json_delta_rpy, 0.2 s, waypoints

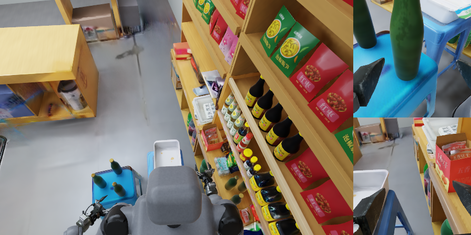R 424 -212 185, 95 15 -27, 15 -99 0, 88. L 209 411 114, 74 -52 -42, -57 -82 2, 88. Camera -122 7 1573, 56 -3 -82, -3 -100 2

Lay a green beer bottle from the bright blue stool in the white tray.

{"left": {"position": {"x": 3.6, "y": 11.6, "z": -6.0}, "rotation": {"roll": 0.4, "pitch": -0.1, "yaw": -0.9}}}
